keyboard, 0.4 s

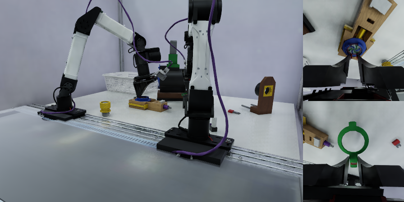R 180 194 946, 1 97 26, 100 0 -5, 28. L -55 219 1056, 18 98 -3, -19 0 -98, 28. Camera 284, 0 23 97, 100 0 0

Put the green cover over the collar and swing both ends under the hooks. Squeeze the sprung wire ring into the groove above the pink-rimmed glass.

R> x28 L> a2 r25 s1
